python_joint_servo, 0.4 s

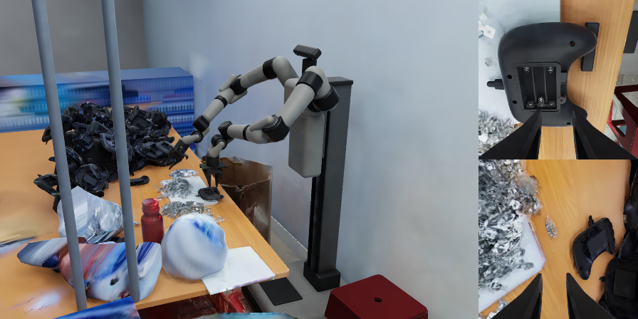R joints -52 48 -70 -88 13 31 -9, 554 -248 88, 62 2 -78, 75 -30 59, 21. L joints -51 14 -75 -96 -13 71 -62, 407 -30 62, 1 2 -100, -100 2 -1, 27. Camera 933 1689 832, -33 -88 -34, -94 35 0
right.servo_j([-0.912, 0.838, -1.221, -1.528, 0.224, 0.544, -0.162])
right.gripper.move(0.021)
left.servo_j([-0.886, 0.245, -1.305, -1.674, -0.233, 1.247, -1.078])
left.gripper.move(0.027)

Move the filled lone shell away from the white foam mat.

right.servo_j([-0.870, 0.641, -1.190, -1.387, 0.139, 0.800, 0.039])
right.gripper.move(0.028)
left.servo_j([-0.847, 0.214, -1.299, -1.641, -0.236, 1.256, -1.051])
left.gripper.move(0.028)
